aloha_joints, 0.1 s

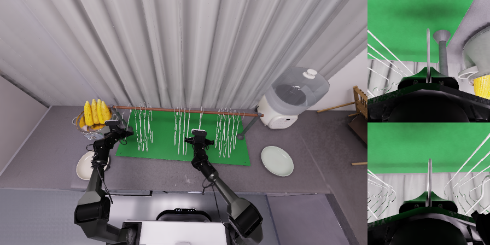R joints 35 110 -94 -53 42 69, 500 -100 171, 84 -10 -53, 12 99 0, 1. L joints 10 110 -101 -8 40 10, 536 374 161, 73 4 -69, -6 100 -1, 1. Camera 150 -9 865, 53 0 -85, 0 -100 0
[0.169, 1.928, -1.762, -0.136, 0.704, 0.177, 0.01, 0.604, 1.917, -1.643, -0.926, 0.739, 1.213, 0.02]

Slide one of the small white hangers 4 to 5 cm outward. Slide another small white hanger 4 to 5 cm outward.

[0.158, 1.929, -1.762, -0.127, 0.702, 0.170, 0.00, 0.604, 1.917, -1.643, -0.926, 0.739, 1.213, 0.00]
